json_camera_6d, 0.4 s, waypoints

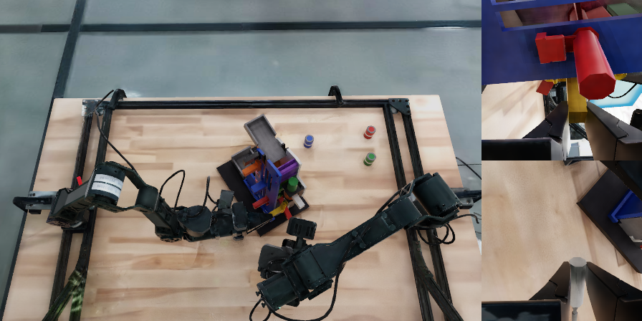R 107 223 939, -16 2 99, 24 -97 6, 11. L 67 142 973, 98 -16 11, 4 -35 -93, 12. Camera 1041, -1 -43 -90
{"right": {"position": [0.107, 0.223, 0.939], "rotation": [-0.956, -0.249, -0.155, 0.242, -0.968, 0.062], "gripper": 0.011}, "left": {"position": [0.067, 0.142, 0.973], "rotation": [-0.184, -0.922, 0.340, 0.045, -0.354, -0.934], "gripper": 0.012}}

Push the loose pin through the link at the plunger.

{"right": {"position": [0.071, 0.180, 0.925], "rotation": [-0.962, 0.162, -0.220, -0.098, -0.956, -0.276], "gripper": 0.000}, "left": {"position": [0.067, 0.143, 0.973], "rotation": [-0.184, -0.922, 0.341, 0.045, -0.354, -0.934], "gripper": 0.000}}
